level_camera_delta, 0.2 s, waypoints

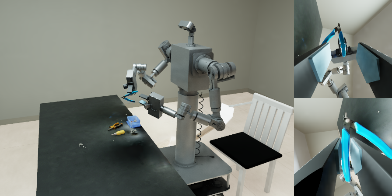R -112 567 1656, -8 40 -91, 13 91 39, 14. L -33 587 1590, -82 -21 53, 4 -95 -31, 43. Camera 854, 0 34 94, 100 0 0

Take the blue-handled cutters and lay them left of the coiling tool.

R500500500500500500486 L495498512499500500499
